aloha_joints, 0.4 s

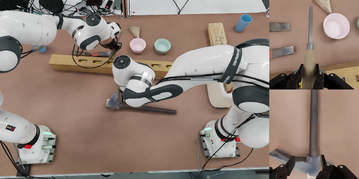R joints 80 14 -10 -122 3 135 164, 192 7 151, -1 -1 -100, -100 10 1, 62. L joints -21 25 -21 -114 23 154 -44, 526 78 158, 28 -19 -94, -25 -96 12, 32. Camera -200 -24 1073, 43 -2 -90, -3 -100 1
[-0.372, 0.430, -0.365, -1.990, 0.398, 2.692, -0.770, 0.36, 1.389, 0.239, -0.171, -2.135, 0.059, 2.362, 2.859, 0.70]

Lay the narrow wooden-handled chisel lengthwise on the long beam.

[-0.191, 0.530, -0.604, -1.912, 0.269, 2.691, -0.297, 0.00, 1.463, 0.269, -0.234, -2.134, 0.086, 2.396, 2.884, 0.70]
